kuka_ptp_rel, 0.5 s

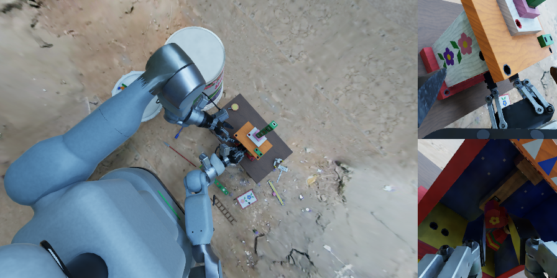R joints -59 79 -29 78 -6 -26 56, 488 -26 215, 98 -11 -19, 7 -69 72, 24. L joints -34 -90 159 -99 165 -34 65, 463 41 273, 45 -74 -50, -33 -65 68, 101. Camera 274 3 1205, 9 11 -99, 77 -64 0

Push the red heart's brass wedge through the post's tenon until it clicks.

R: PTP_REL {A1 2.20, A2 -0.50, A3 -2.17, A4 -0.71, A5 3.05, A6 -0.04, A7 1.38}
R: GRIP(0.0)
L: GRIP(101.4)
